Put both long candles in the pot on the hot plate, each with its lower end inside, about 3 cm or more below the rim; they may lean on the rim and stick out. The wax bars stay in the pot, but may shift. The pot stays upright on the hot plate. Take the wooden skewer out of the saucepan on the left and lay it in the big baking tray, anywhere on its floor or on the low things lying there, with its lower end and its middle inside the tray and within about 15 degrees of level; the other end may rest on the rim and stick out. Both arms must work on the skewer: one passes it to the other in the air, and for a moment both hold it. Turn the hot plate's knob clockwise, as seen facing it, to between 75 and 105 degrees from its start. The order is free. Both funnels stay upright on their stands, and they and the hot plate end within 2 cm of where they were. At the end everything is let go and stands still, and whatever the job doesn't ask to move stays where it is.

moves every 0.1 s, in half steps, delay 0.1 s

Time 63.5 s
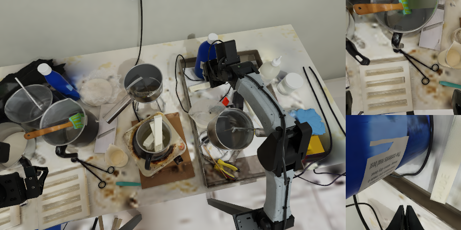C569 R534669366469581550528558424004 L410623259491588547598499520098

R495604513484500521500
R490600512489498516500
R486604510490496512500
R489600502490496508500
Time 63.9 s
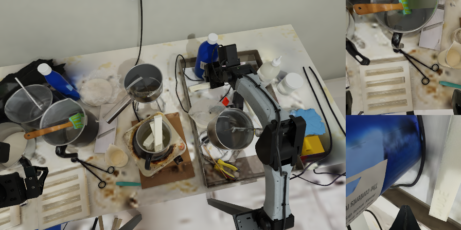C569 R535678369464580548522557421000 L410623259491588547598499520098

R494592499491498506500
R496580497491498504500
R496574497493498503500
R502568490493496503500
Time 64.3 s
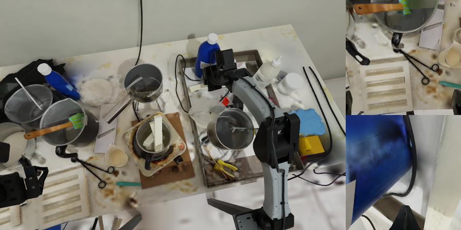C569 R534685370463580547521557420000 L410623259491588547598499520098

R505564483491496502500
R511556472485496501500
R516540468482496501500
R521530465480496500500
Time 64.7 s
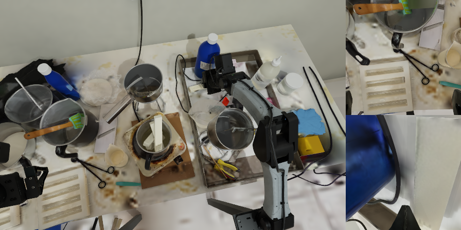C569 R535690368463581545521554419000 L410623259491588547598499520098

R524526458476496499500
R525522454474496497500
R523516452472496497500
R518508459478494498500
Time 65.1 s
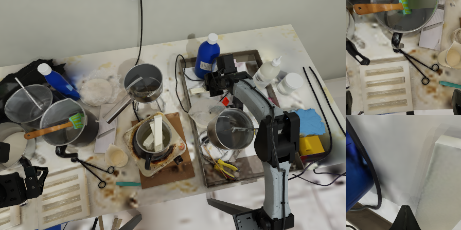C569 R538693364465586538521546414000 L410623259491588547598499520098

R512502468484494499500
R508498477489494502500
R505492485491494502500
R504470489495494503500
